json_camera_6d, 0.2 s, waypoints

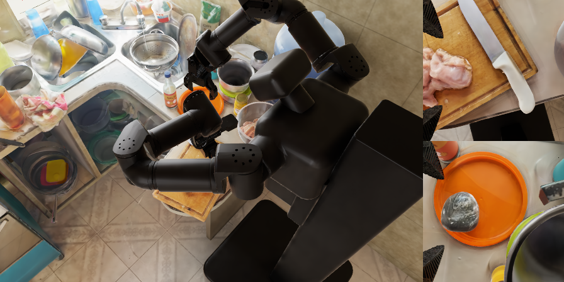R -45 -189 1499, 2 55 84, 84 44 -31, 95. L -11 83 1320, 6 52 85, 53 71 -47, 95. Camera 1222, 0 -57 -82
{"right": {"position": [-0.045, -0.189, 1.499], "rotation": [0.537, -0.711, 0.454, 0.844, 0.441, -0.306], "gripper": 0.095}, "left": {"position": [-0.011, 0.083, 1.320], "rotation": [0.845, -0.482, 0.230, 0.530, 0.707, -0.468], "gripper": 0.095}}

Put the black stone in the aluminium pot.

{"right": {"position": [-0.046, -0.190, 1.499], "rotation": [0.535, -0.713, 0.454, 0.845, 0.441, -0.303], "gripper": 0.095}, "left": {"position": [-0.012, 0.094, 1.326], "rotation": [0.866, -0.437, 0.243, 0.498, 0.714, -0.492], "gripper": 0.095}}
